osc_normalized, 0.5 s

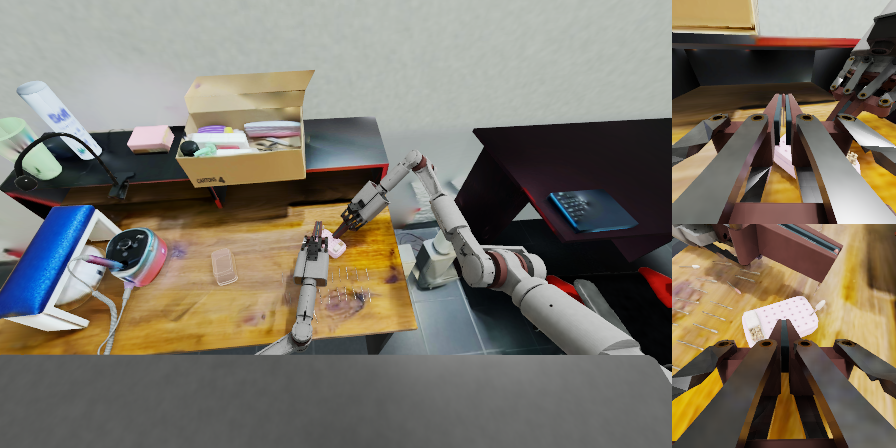R 584 -13 43, -31 63 -71, 90 44 1, 0. L 585 45 82, 99 -8 -12, -8 -100 0, 4. Base. Head 0 55. Camera 114 -3 765, 58 -1 -82, 0 -100 1

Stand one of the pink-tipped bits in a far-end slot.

[0.000, 0.000, 0.000, 0.000, 0.000, 0.000, 1.00, -0.008, -0.008, -0.032, 0.000, 0.004, 0.000, 0.92, 0.000, 0.000, 0.000, 0.000, 0.000]
